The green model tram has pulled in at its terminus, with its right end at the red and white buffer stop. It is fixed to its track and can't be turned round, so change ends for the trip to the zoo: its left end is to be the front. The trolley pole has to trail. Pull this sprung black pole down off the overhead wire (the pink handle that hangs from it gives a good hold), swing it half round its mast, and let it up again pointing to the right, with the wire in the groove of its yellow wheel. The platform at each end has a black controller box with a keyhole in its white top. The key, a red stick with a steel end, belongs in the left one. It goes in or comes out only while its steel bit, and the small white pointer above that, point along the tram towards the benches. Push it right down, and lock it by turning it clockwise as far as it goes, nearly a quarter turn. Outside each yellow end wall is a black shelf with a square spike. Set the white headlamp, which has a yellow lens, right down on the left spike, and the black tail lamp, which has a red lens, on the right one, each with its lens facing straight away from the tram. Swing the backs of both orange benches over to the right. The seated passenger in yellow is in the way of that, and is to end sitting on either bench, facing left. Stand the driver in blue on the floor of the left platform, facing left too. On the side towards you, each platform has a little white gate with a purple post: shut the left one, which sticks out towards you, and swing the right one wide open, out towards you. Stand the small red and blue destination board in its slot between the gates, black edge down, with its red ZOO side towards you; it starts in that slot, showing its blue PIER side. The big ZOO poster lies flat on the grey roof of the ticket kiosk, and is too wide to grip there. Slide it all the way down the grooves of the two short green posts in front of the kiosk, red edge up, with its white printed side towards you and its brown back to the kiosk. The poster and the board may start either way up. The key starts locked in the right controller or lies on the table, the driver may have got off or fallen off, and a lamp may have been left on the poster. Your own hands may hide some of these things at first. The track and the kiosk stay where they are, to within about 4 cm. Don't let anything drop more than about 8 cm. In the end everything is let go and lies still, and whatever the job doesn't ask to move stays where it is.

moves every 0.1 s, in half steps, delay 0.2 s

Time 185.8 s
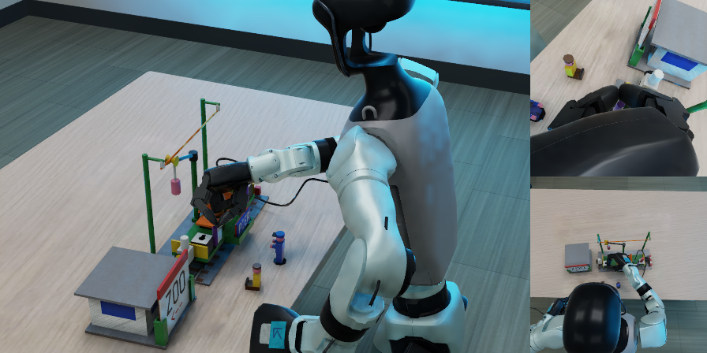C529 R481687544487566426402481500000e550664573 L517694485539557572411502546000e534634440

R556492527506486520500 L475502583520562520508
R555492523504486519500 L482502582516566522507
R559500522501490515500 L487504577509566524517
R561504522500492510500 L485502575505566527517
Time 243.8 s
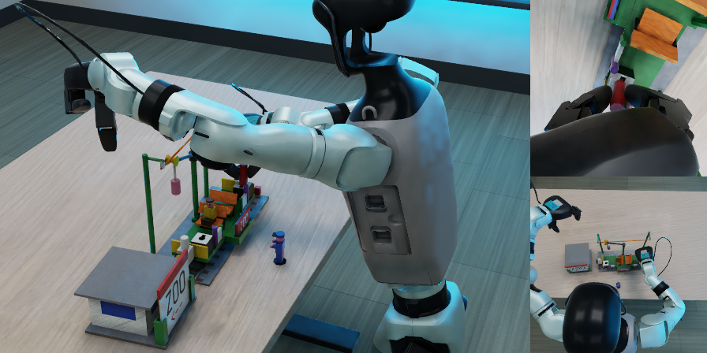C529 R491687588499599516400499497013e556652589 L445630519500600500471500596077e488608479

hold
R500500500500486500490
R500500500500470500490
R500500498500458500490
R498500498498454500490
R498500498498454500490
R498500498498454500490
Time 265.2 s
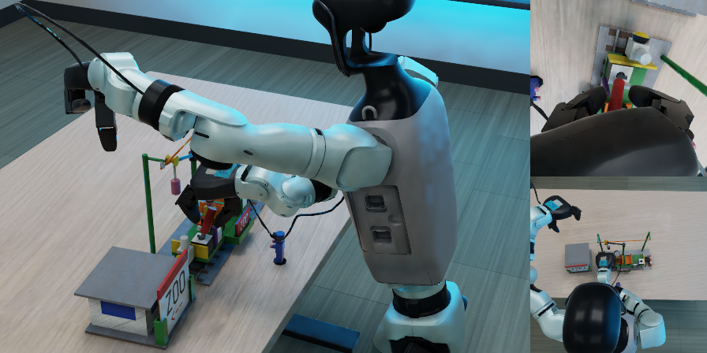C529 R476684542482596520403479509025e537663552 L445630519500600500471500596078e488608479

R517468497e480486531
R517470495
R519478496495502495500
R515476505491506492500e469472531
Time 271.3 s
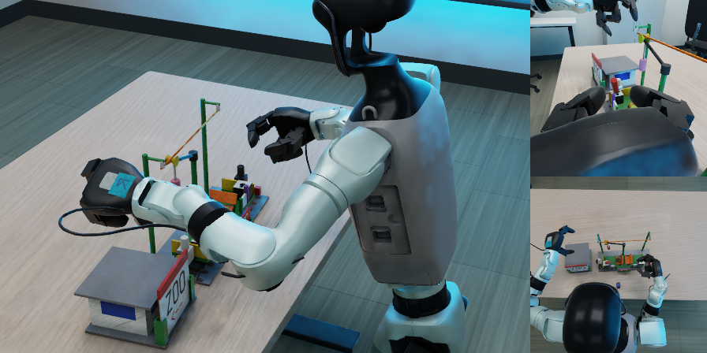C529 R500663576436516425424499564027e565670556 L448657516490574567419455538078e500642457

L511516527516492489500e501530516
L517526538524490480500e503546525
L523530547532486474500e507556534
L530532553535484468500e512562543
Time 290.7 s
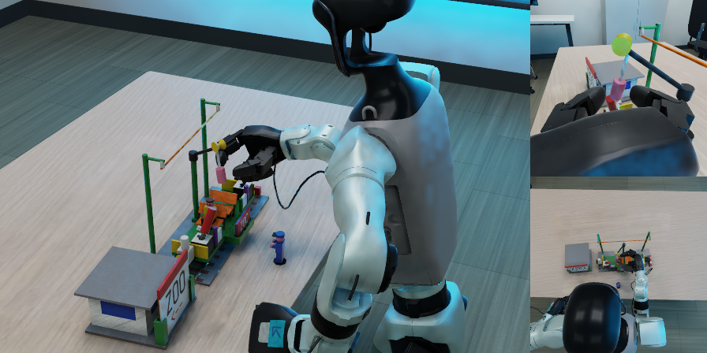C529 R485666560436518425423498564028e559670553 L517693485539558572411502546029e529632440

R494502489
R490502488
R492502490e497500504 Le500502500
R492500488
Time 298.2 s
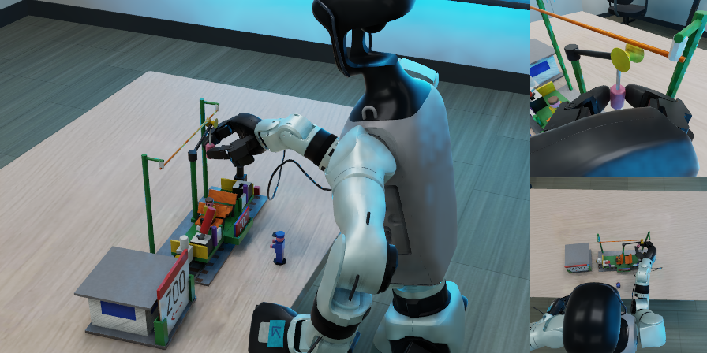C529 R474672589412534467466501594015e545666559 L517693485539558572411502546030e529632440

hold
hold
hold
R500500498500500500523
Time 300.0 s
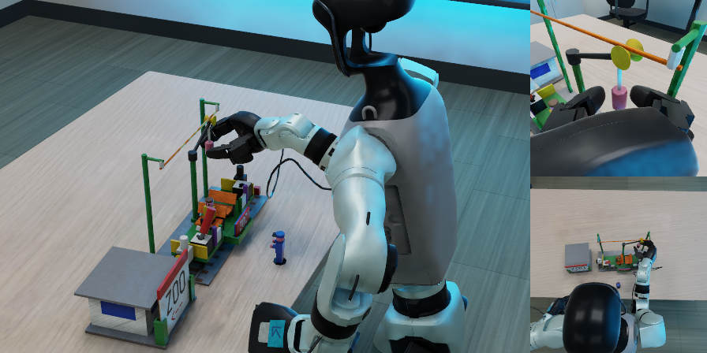C529 R474671588411532467465500594029e545666559 L517693485539558572411502546030e529632440

R500500500500500500505
R500498500500500500505
R509496504500500500505
R519492506500500500505
R528488512
R530488512
R526494511509494498500
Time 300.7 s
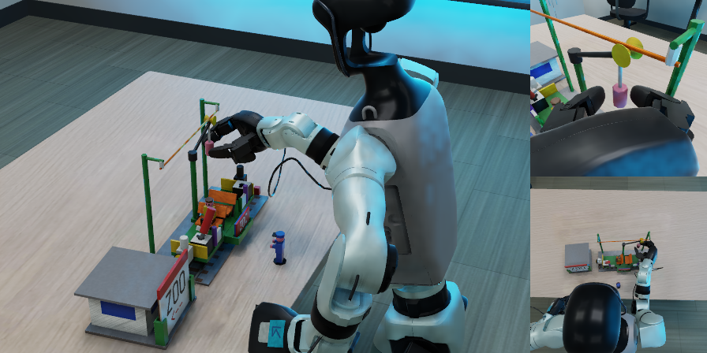C529 R475671589412532466464500593029e546667559 L517693485539558572411502546030e529632440

R523500509515490495500
R520510504531480490500
R517514497539474487500
R519522496552464484496
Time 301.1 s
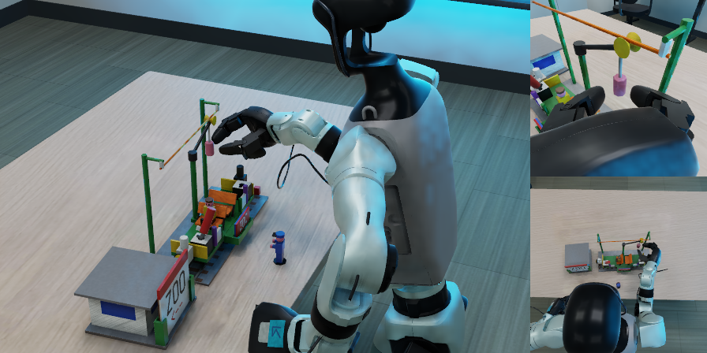C529 R480670591414536465461496592029e550668562 L517693485539558572411502546030e529632440

R520530492557456481500
R522532490562450478489
R523532486562450478490
R524532484560448477483
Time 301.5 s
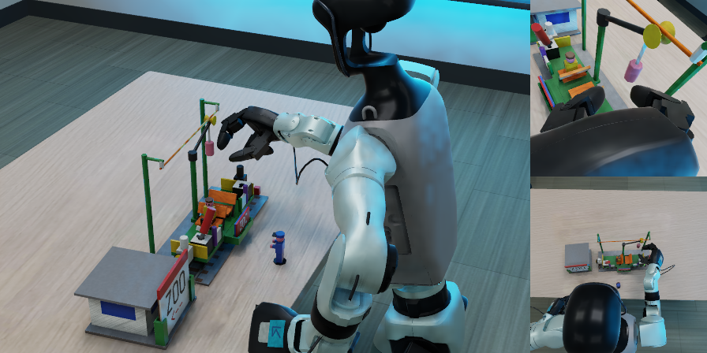C529 R483674590424552461443478579029e557667568 L517693485539558572411502546030e529632440

R525532485557448479487
R521526488551450480487
R518524489546454483492
R514520493540462485491
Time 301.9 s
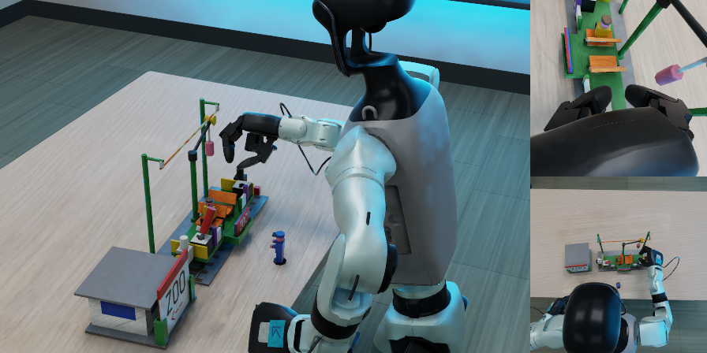C529 R488680586448577463416464542013e564663577 L517693485539558572411502546030e529632440

R511514496535466489495
R507508497531468490500
R506506501531470490500
R504506501528470491500
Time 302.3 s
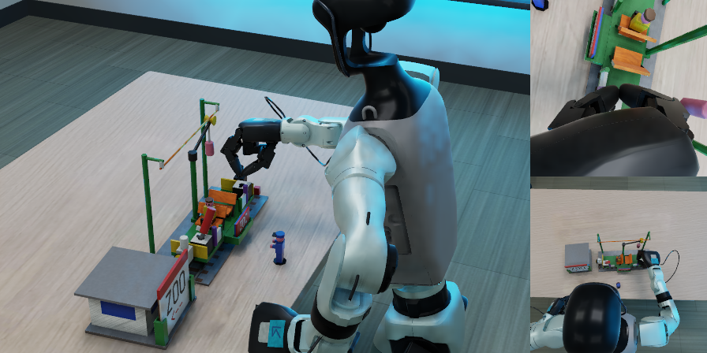C529 R490684584463588469407466514000e565660582 L517693485539558572411502546030e529632440

R502506502528470491500
R501504504530468492500
R499504504533466490500
R495504507528472491500
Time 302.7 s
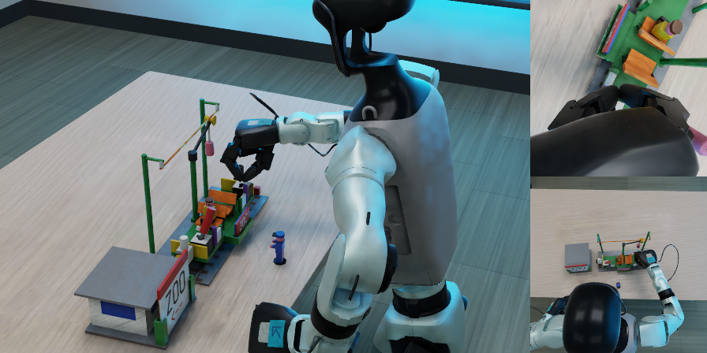C529 R491685582474594477405471489000e564657586 L517693485539558572411502546030e529632440

R490506510524476493500
R482506517515488495500
R477506522511494498500
R473504525
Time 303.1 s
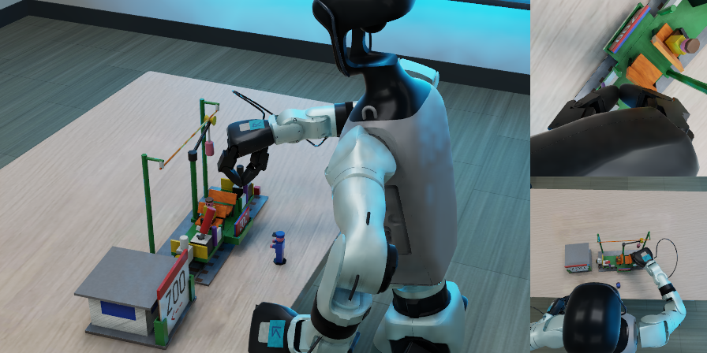C529 R490687580483598489409480464000e559654589 L517693485539558572411502546030e529632440

R471504525
R475510522
R482518521500506502500
R490512518500506502500
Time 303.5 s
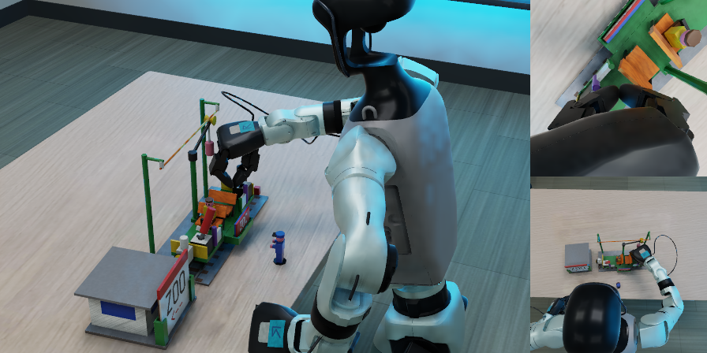C529 R486689582485598491410482461000e554653589 L517693485539558572411502546030e529632440

R493500517502506502500
R493492515
R493490513501504504500
R493490513
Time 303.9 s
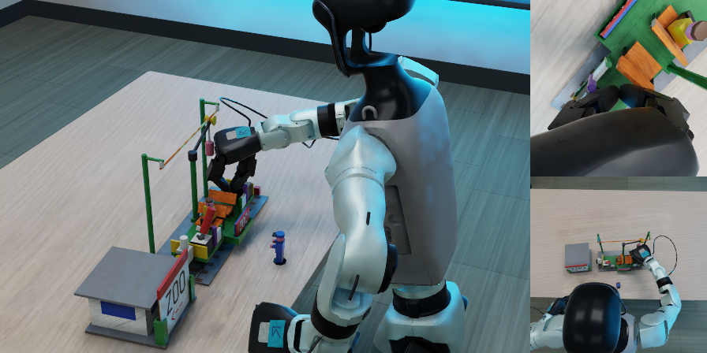C529 R485692583486599491409483461000e552653588 L517693485539558572411502546030e529632440

R493490513499504504500
R493490513501504504500
R496492507
R499494504
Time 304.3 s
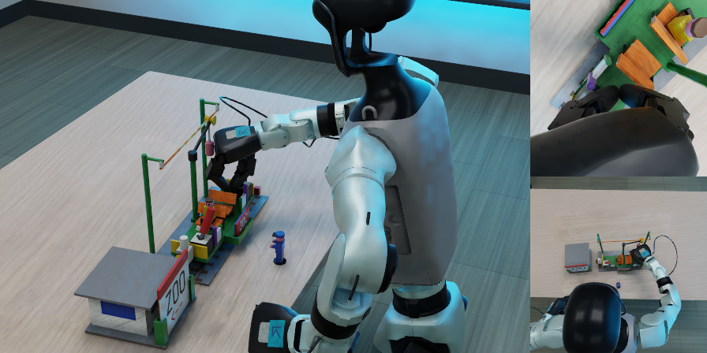C529 R485692583485599491409483461000e552653588 L517693485539558572411502546030e529632440

R500496502
hold
hold
hold
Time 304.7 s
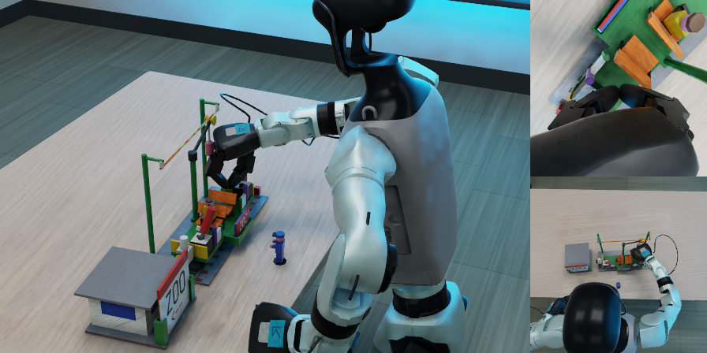C529 R484691584483598492409481462000e552653588 L517693485539558572411502546030e529632440

R511508498
R520514494
R527514495
R529510496
R532508494
R532504492
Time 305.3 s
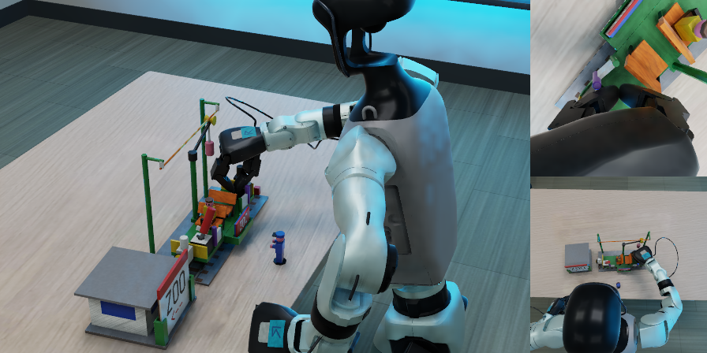C529 R488693584483598492409482463000e555654588 L517693485539558572411502546030e529632440

R532504492
R530504492
R526506493
R517504495
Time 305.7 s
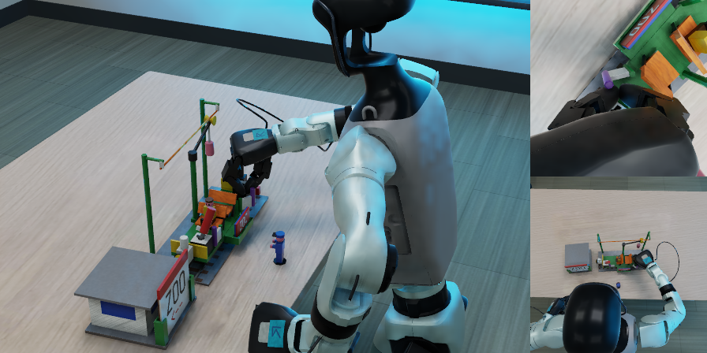C529 R493693582482598492409480462000e560654588 L517693485539558572411502546030e529632440

R511500496
R515500497
R519500498
R520502500
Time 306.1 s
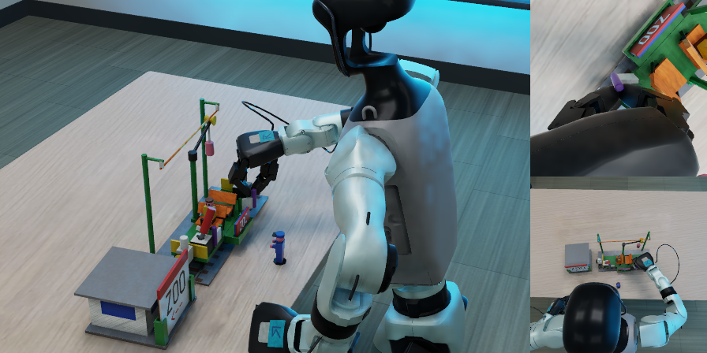C529 R496693581483598491409481462000e563654588 L517693485539558572411502546030e529632440

R516504499
R512504500
R510504502
R508504502
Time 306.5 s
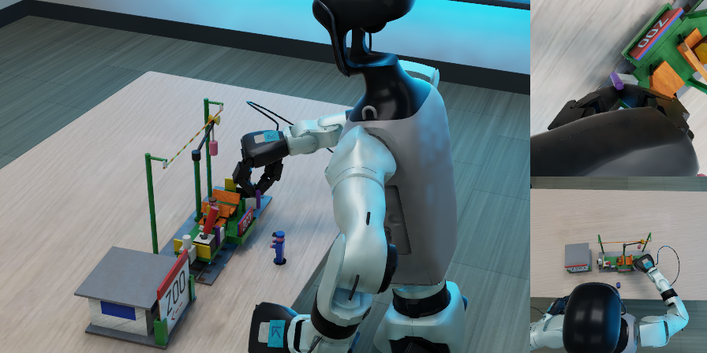C529 R497693581482598491409480463000e565654588 L517693485539558572411502546030e529632440

R508504502
R508506502
R506504501
R505504503
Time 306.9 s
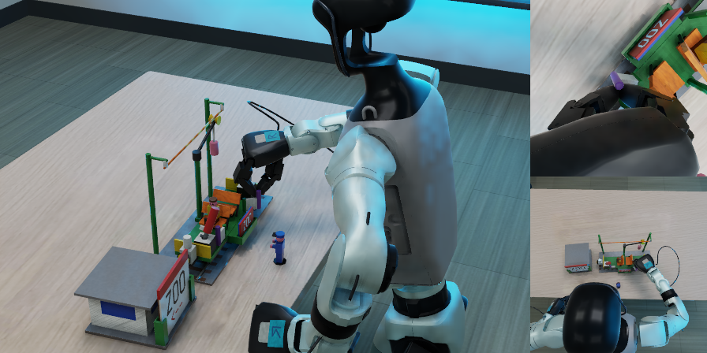C529 R498693581482598491409480463000e566654588 L517693485539558572411502546030e529632440

R505506503
R505504497
R506504491
R504504489
R500500500500500500500
R500500500
hold
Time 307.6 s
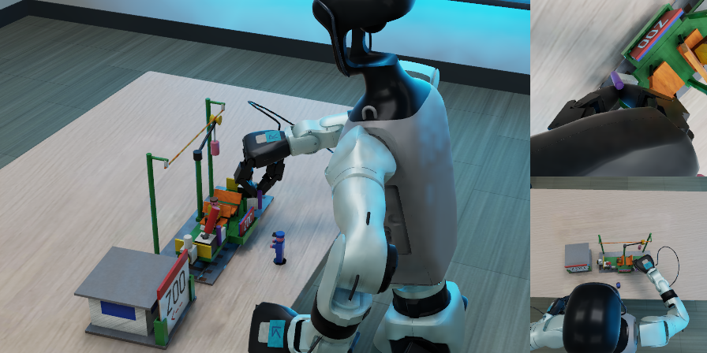C529 R498693581482598493409481463000e566654588 L517693485539558572411502546030e529632440

R498500500
hold
R497498495
R494494491
R494494487
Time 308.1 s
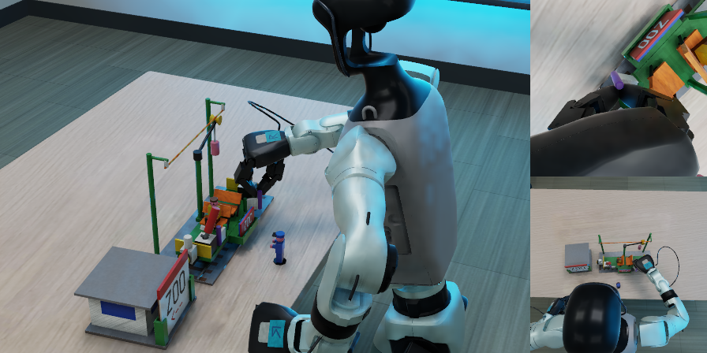C529 R498693581482598492409481463000e566654588 L517693485539558572411502546030e529632440

R494494480
R494494478
R496496479
R496498481
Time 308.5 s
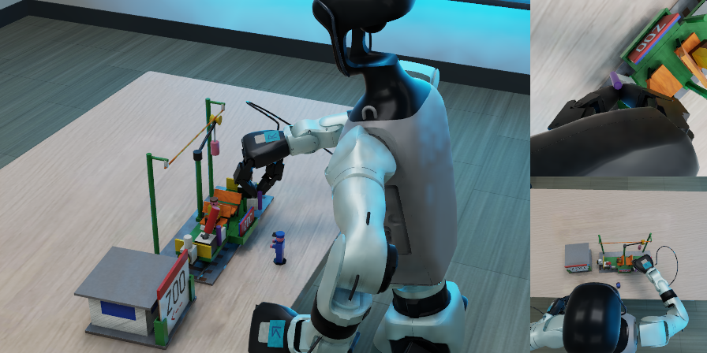C529 R498692579483598493409482463000e566655588 L517693485539558572411502546030e529632440

R494498480
R493498482
R493498482
R495498485
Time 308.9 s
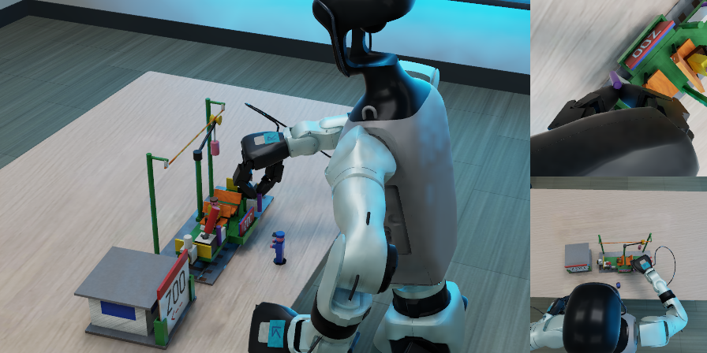C529 R498692578483598493409482463000e566655587 L517693485539558572411502546030e529632440

R494498487
R496498489
R496498489
R496498489
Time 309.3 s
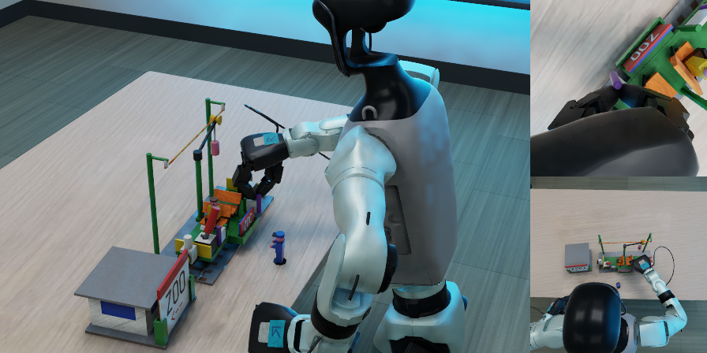C529 R498692577484598493409482463000e566656587 L517693485539558572411502546030e529632440

R496498489
R496498491
R496496491
R500500500500500500500
hold
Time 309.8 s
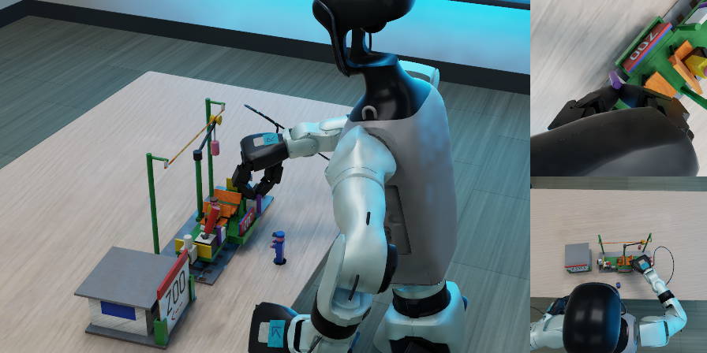C529 R497692577483598493408482464000e566656587 L517693485539558572411502546030e529632440

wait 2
R501490504
R502482509
R503472507502498502514
R501468506502496502505
R483464493512478513505
R467462479520460520505
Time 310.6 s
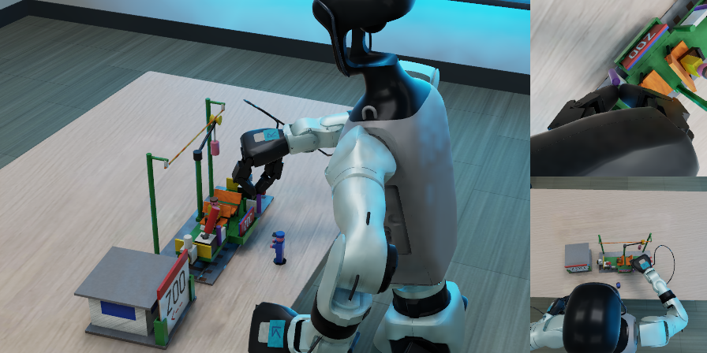C529 R498689577482598494410481462000e566655588 L517693485539558572411502546030e529632440

R459466459523444527508
R465480450524438523508
R472486444522434521517
R477486440520432520517
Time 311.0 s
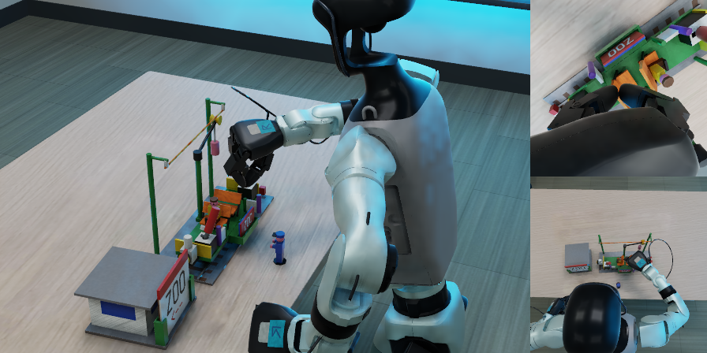C529 R492682571470595496426474438001e561652590 L517693485539558572411502546030e529632440

R485488440519430518524
R487486440519430516520
R493486444520430512518
R496484446520430510513
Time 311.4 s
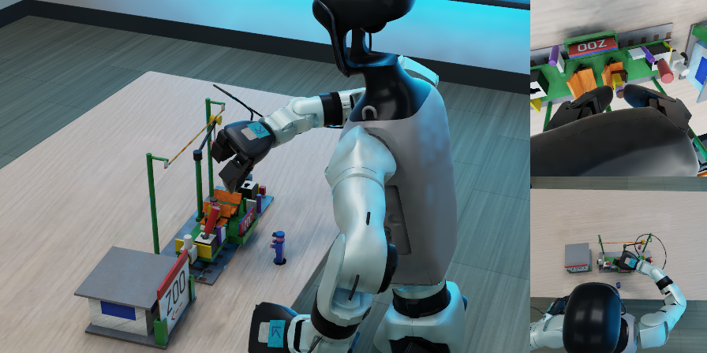C529 R487678560458590492464475410014e551649591 L517693485539558572411502546030e529632440

R502484451521432506510
R503482454522432504508
R503490474516458501507
R501500496509484498506
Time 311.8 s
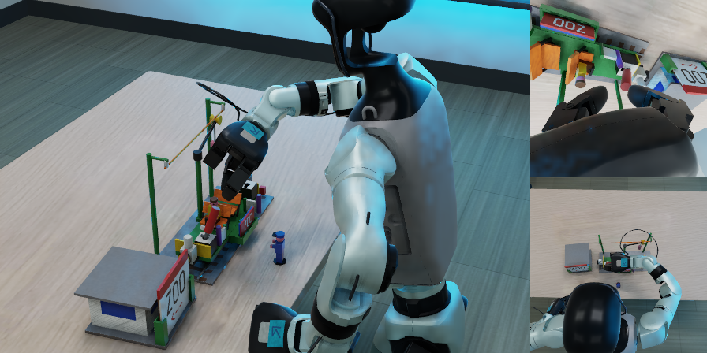C529 R486674549456588482509484402023e540644589 L517693485539558572411502546030e529632440

R498504508502500498505
R493498507500502500505
R491496504500504502505
R491494506500504502505
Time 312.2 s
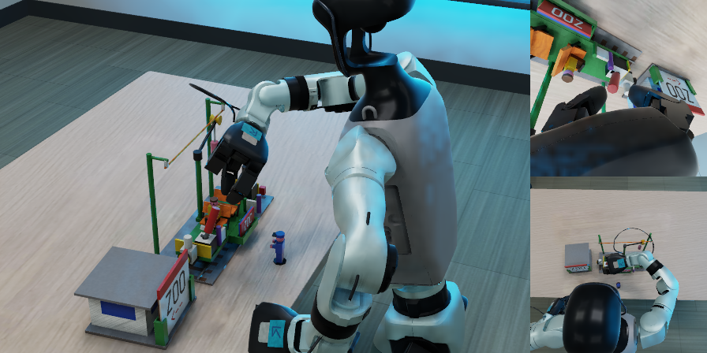C529 R487674547459589481523489403025e535641588 L517693485539558572411502546030e529632440

R493492505500504502505
R493492503498502502505
R496494501498502502505
R498496500
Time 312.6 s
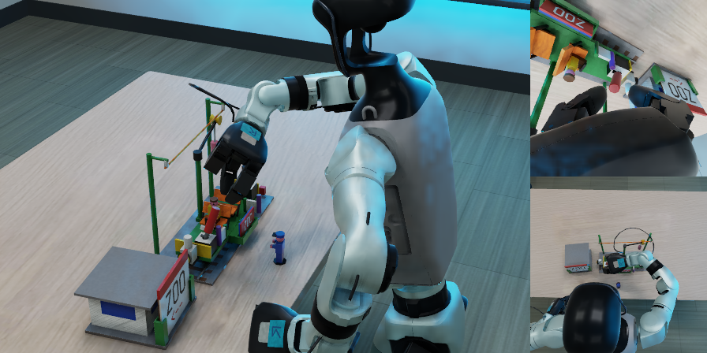C529 R487674548459589481522490403025e535641588 L517693485539558572411502546030e529632440

hold
hold
hold
hold
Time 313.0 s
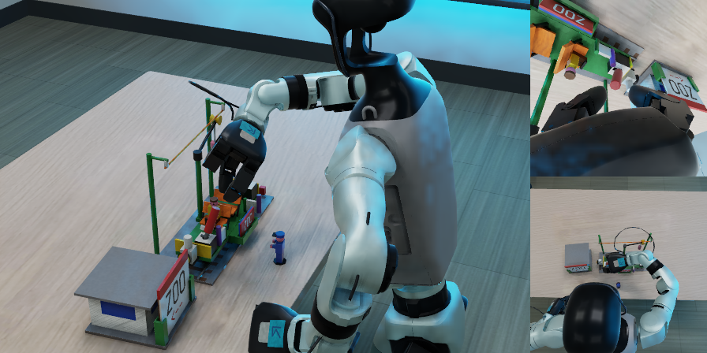C529 R486673548458589481521489403025e535641588 L517693485539558572411502546030e529632440

R492518498500500500507
R485532495500500500507
R486534499502500498507
R487532502504500499507
R488528500504500501507
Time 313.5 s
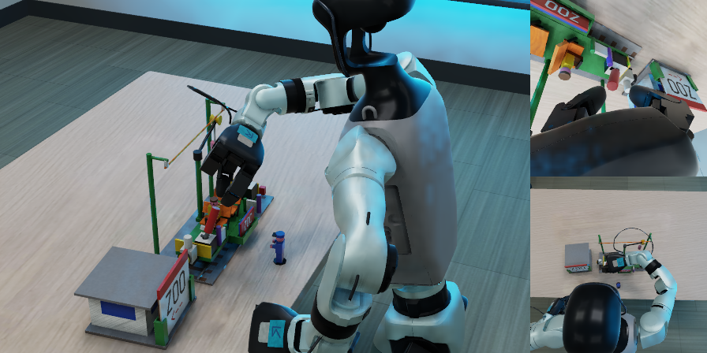C529 R485675546458588479522488403027e534642586 L517693485539558572411502546030e529632440

R486528497504500501506
R490522500504500501505
R492518500504500499505
R492518500502500500505
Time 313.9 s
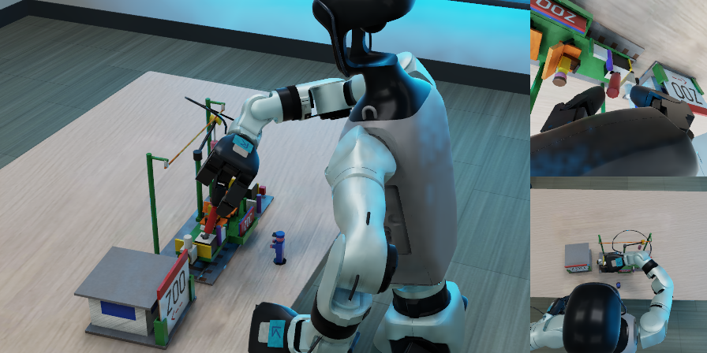C529 R483679546458588480521488403029e532643584 L517693485539558572411502546030e529632440

R492518498502500500505
R492520500504500501505
R494518501504498499505
R498512502504498499505
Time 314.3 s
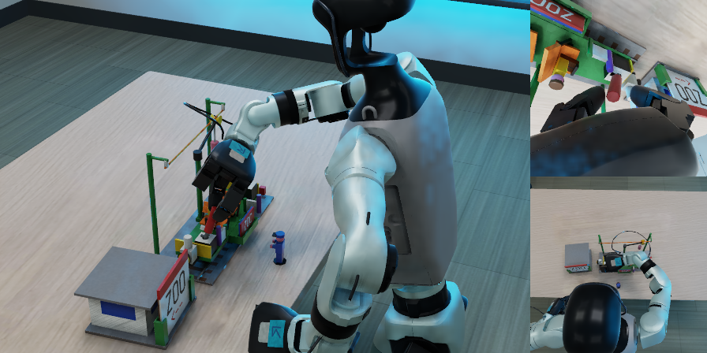C529 R481682546458588480520487403029e531643583 L517693485539558572411502546030e529632440

R500506502504498501505
R502504500502498500505
R502504500502498500505
R502506500502498498505
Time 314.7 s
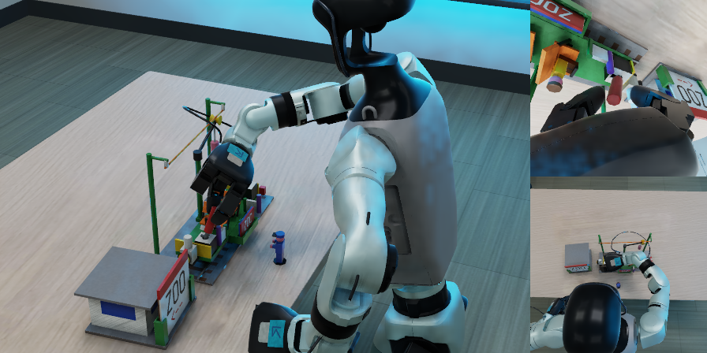C529 R481683545458589480520488403029e530644582 L517693485539558572411502546030e529632440

R502504500
hold
hold
hold
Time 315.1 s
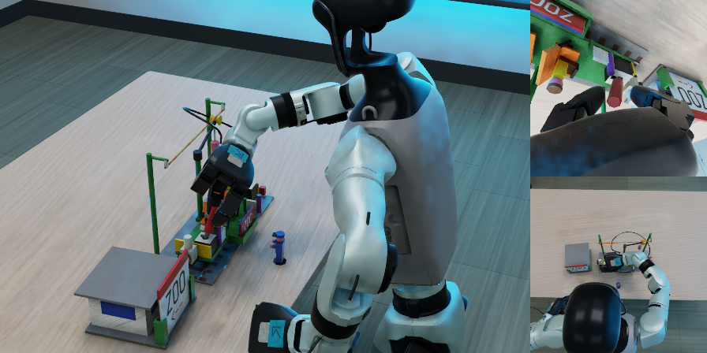C529 R481684546458589481521488403029e530644581 L517693485539558572411502546030e529632440

R498498500502500500489
R496498499502500500489
R496498499500500500472
R498500500500500500475
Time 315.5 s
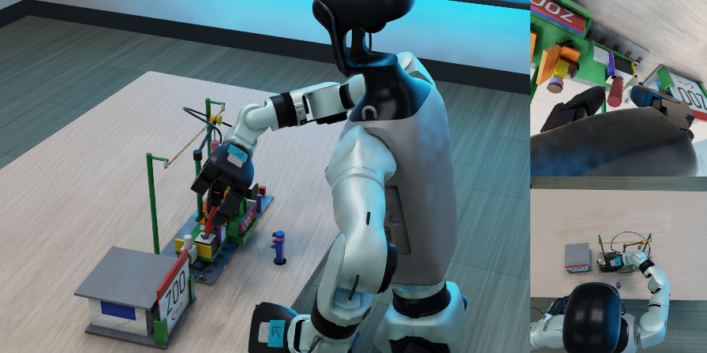C529 R481684546458589481521489403029e530644581 L517693485539558572411502546030e529632440

R500500502500500500485
R500500500500500500488
R500500500500500500488
R500500500500500500488
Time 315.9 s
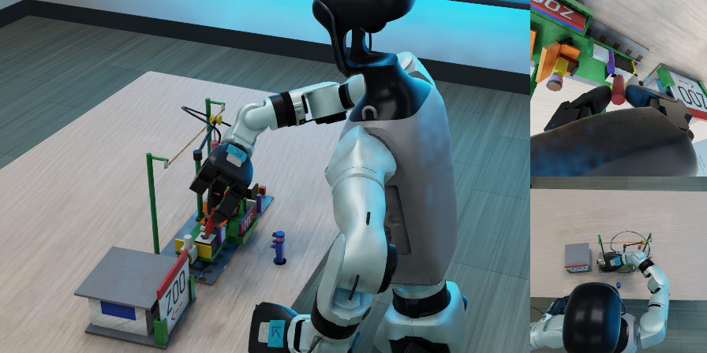C529 R480683545458589481521489403015e529643580 L517693485539558572411502546030e529632440

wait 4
R491498496511500484490
R482494490525500466490
R478496496528510461490
R482498496521520465490
R492500498508534479490
R496500501504544491490
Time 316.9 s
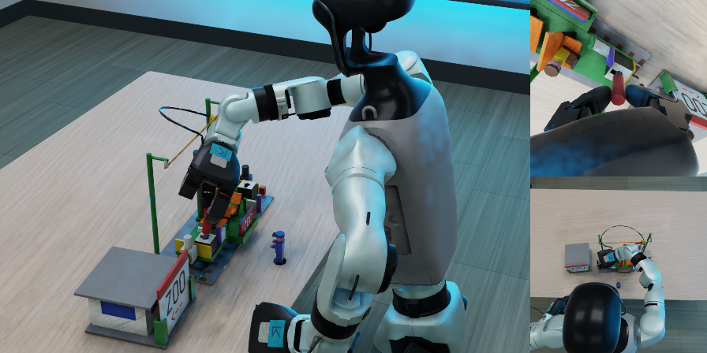C529 R478682543473596494520500402014e522638574 L517693485539558572411502546030e529632440

R498496500498548500490
R498496500500548500490
R498496500500550500490
R498496500500550500490
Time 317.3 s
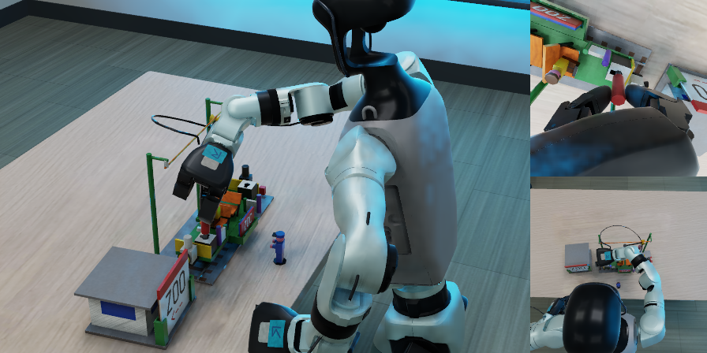C529 R477682543478598502497501400014e524642575 L517693485539558572411502546030e529632440

R500498502500552502490
R499498504500552502490
R500496502498552502490
R500498502500550500490
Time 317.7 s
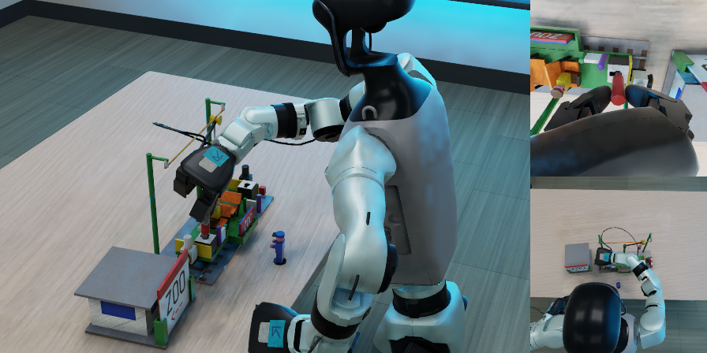C529 R477682542479597509468502405014e530650576 L517693485539558572411502546030e529632440

R499498504500550500490
R499498504500550500490
R499498504500550500490
R499498506502552500490
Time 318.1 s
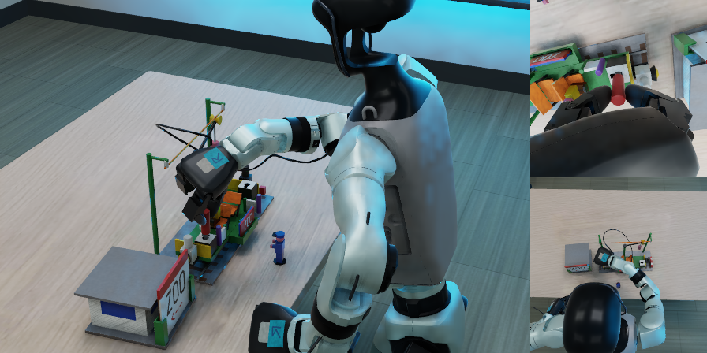C529 R477682542484598514442502419014e535656573 L517693485539558572411502546030e529632440

R501500506502552500490
R501500506502552500490
R501500506502550500490
R503500507504550501490
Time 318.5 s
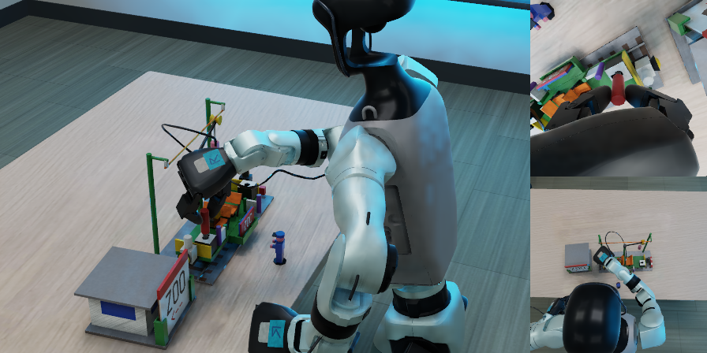C529 R476682542489598518421502439014e537660567 L517693485539558572411502546030e529632440

R503502507504550501490
R503502507504552501490
R503504507504552501490
R505504505504552501490e482490476
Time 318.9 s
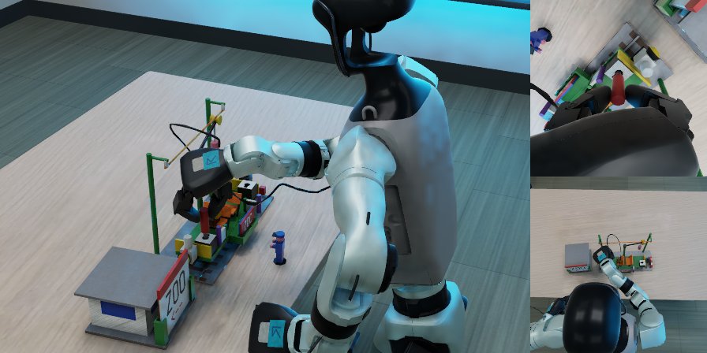C529 R476681542495598521407503464014e536661560 L517693485539558572411502546030e529632440

R505504505504550501490e478484479
R505504503504550501490
R506504501502534500490
R506504501504516501490
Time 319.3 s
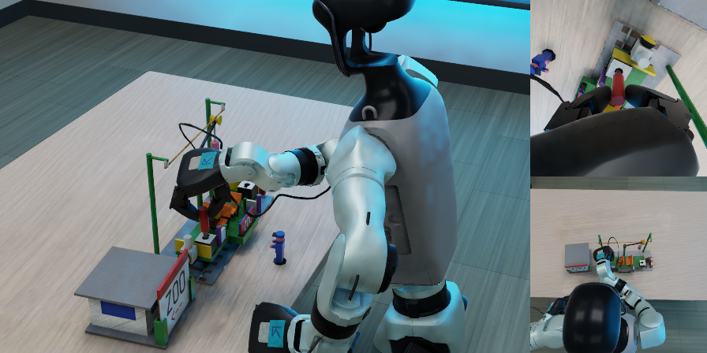C529 R475681542501598522400503494014e533660555 L517693485539558572411502546030e529632440

R505502503
R506502501
R504502499
R504502499
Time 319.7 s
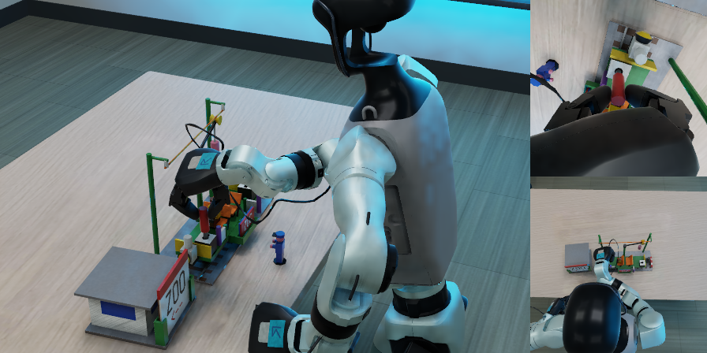C529 R475681542503598522400502505014e532659552 L517693485539558572411502546030e529632440

R504504499
R504504499
R504504499
R502504498
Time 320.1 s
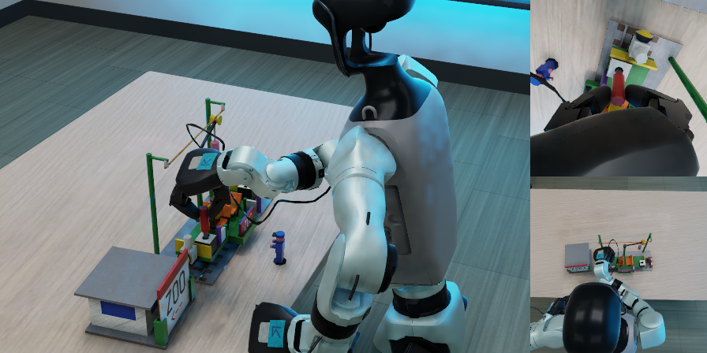C529 R475681542503597523400501505014e532659552 L517693485539558572411502546030e529632440

hold
hold
R502508500
R502512500
R502516500
